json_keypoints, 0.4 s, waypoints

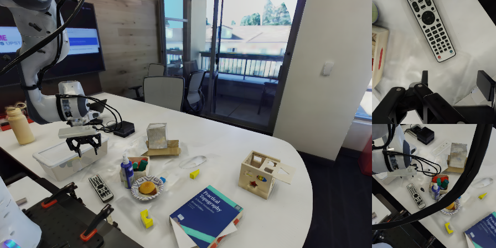R 381 237 167, -1 -1 -100, -72 69 0, 66. Camera -12 -520 669, 78 44 -43, 49 -87 0
{"arm": {"points": [381.7, 238.0, 286.7, 411.9, 207.7, 166.7, 349.9, 266.8, 166.7]}}

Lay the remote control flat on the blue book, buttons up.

{"arm": {"points": [359.2, 184.6, 284.8, 403.8, 167.0, 164.9, 314.6, 201.5, 164.7]}}
